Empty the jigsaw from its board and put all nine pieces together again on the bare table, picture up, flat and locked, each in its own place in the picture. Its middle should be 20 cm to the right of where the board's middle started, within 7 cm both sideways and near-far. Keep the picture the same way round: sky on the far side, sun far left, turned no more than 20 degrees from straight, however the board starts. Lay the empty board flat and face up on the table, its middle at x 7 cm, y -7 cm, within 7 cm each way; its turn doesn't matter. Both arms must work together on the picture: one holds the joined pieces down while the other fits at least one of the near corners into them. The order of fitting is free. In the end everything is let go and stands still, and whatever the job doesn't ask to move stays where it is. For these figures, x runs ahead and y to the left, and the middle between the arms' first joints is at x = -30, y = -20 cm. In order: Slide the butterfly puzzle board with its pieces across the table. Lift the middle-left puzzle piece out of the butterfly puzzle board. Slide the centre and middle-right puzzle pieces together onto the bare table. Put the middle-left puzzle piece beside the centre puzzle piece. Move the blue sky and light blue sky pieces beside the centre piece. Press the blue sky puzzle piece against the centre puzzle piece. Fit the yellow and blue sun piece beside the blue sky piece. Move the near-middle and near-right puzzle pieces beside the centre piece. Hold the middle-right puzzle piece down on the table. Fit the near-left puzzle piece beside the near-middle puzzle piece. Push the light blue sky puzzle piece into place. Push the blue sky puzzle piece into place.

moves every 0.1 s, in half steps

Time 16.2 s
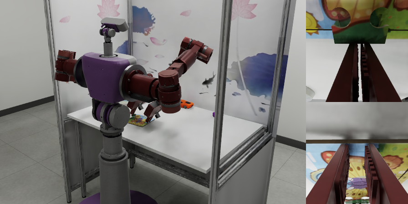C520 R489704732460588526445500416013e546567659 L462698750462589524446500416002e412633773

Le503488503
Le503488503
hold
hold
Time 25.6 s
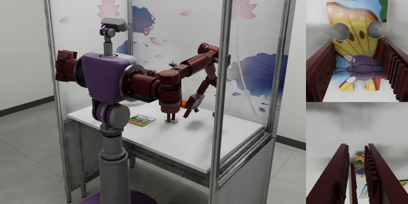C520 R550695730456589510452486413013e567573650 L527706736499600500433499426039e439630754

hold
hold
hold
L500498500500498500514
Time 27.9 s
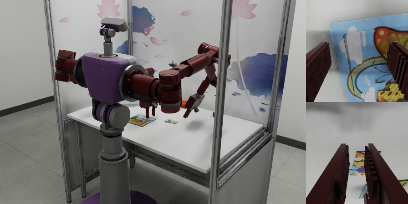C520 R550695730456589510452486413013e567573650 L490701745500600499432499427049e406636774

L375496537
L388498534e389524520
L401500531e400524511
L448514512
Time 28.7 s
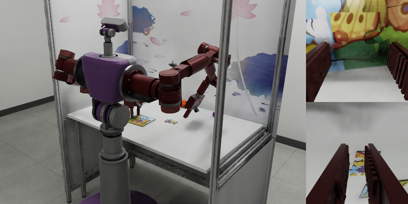C520 R550695730456589510452486413013e567573650 L468703751499600500432499427049e383641779

hold
L509498495
L518494490
L512496493
hold
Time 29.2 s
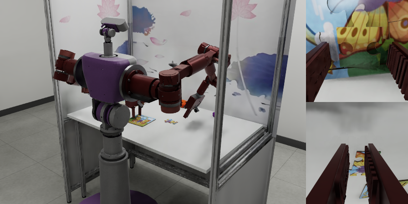C520 R550695730456589510452486413013e567573650 L470702750500600500432500427049e386641778

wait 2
L500502500
L499504498
L499504498
L502504499
L502506499
L499506498
L500504497
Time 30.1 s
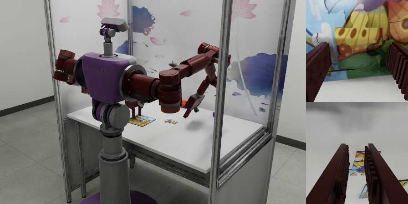C520 R550695730456589510452486413013e567573650 L470703750500600500432499427049e386641778

L502504499
L500504500
L498504501
L498506501
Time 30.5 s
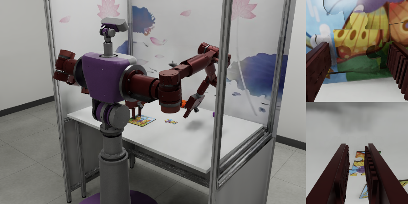C520 R550695730456589510452486413013e567573650 L470704750500600500432499427049e386642778

Le498512494
L500502500e499512493
L500504500
L500506500
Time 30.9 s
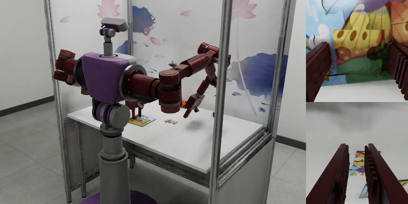C520 R550695730456589510452486413013e567573650 L470705750500600500432499427049e385643777

L500506500
L500504500
L500500500
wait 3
L500500500500500500485
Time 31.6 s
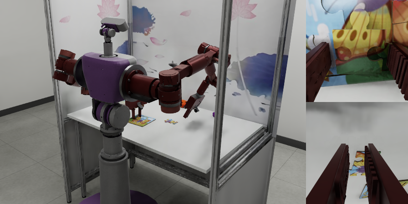C520 R550695730456589510452486413013e567573650 L470705750500600500432500427049e385643777

L500500500500500500485
L500500500500500500495
hold
hold
L500500500500500500506
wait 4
L500488500
L500476500
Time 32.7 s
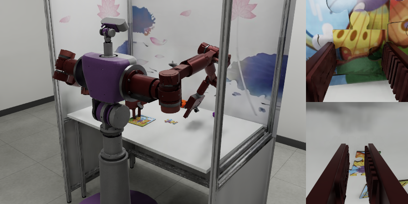C520 R550695730456589510452486413013e567573650 L470704750500600500432499427039e387643777

L534480497
L570484499500498500500
L598488496500496500500
L615494495
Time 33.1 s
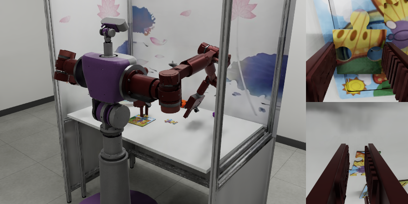C520 R550695730456589510452486413013e567573650 L486702750499600500434499425039e401640775

L621496495500498500500
L621494492502496499500
L600498495
L581504494
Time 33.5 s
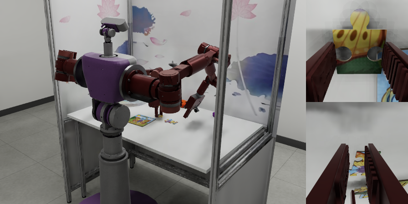C520 R550695730456589510452486413013e567573650 L509701749499600500435500424039e420636767

L549512490e541504468
L519520492e517514480
L508514494
hold
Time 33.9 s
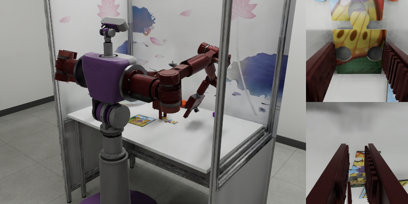C520 R550695730456589510452486413013e567573650 L514704747499600500435499424039e426636763

hold
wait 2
L506504498
L509512495
L505508496
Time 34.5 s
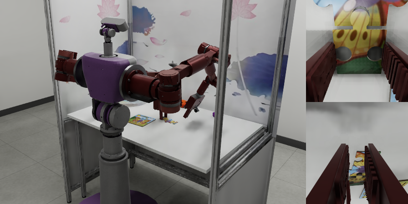C520 R550695730456589510452486413013e567573650 L515705747500600500435500424039e426636762

hold
hold
hold
L502500499500500500514
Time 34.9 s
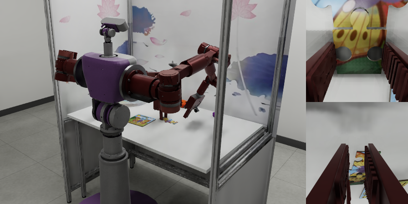C520 R550695730456589510452486413013e567573650 L515705747500600500435500424043e427636762

L500500500500500500510
hold
hold
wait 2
L498486501
